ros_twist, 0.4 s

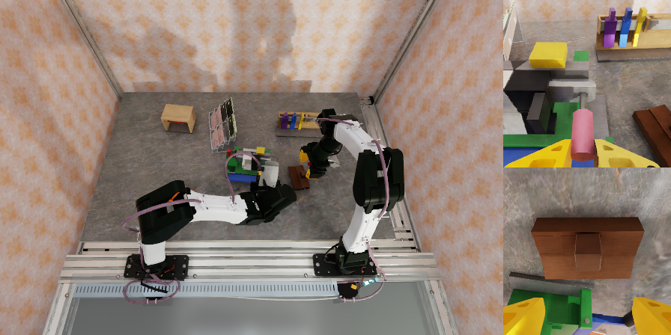R 327 -203 87, -8 36 -93, -98 -20 1, 59. L 275 -56 134, 92 -9 -38, -10 -100 0, 14. Camera -164 10 953, 49 -1 -87, -1 -100 1

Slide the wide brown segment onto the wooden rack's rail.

right_twist: {linear: {x: 0.000, y: 0.000, z: 0.000}, angular: {x: 0.00, y: 0.00, z: 0.00}}
right_gripper: {position: 0.058}
left_twist: {linear: {x: 0.015, y: 0.001, z: 0.009}, angular: {x: -0.05, y: -0.11, z: 0.02}}
left_gripper: {position: 0.012}
